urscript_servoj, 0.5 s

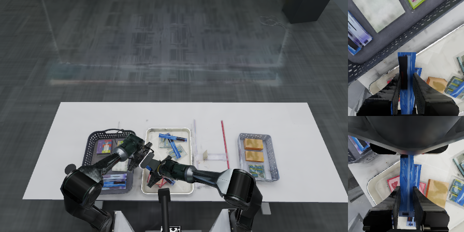R joints 66 103 -66 -11 34 16, 199 76 102, 26 34 -91, 82 -57 2, 19. L joints -31 94 -58 -1 56 -88, 247 144 100, 1 0 -100, 83 -56 1, 19. Camera -84 -18 1031, 54 0 -84, -1 -100 -1
servoj([1.1562, 1.7941, -1.1588, -0.1947, 0.5860, 0.2727]) # right
rq_move(205) # right
servoj([-0.5440, 1.6386, -1.0083, -0.0222, 0.9788, -1.5410]) # left
rq_move(205) # left

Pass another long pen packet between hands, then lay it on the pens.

servoj([1.1528, 1.7889, -1.1496, -0.1909, 0.5745, 0.2701]) # right
rq_move(155) # right
servoj([-0.5438, 1.6447, -1.0198, -0.0220, 0.9847, -1.5411]) # left
rq_move(235) # left
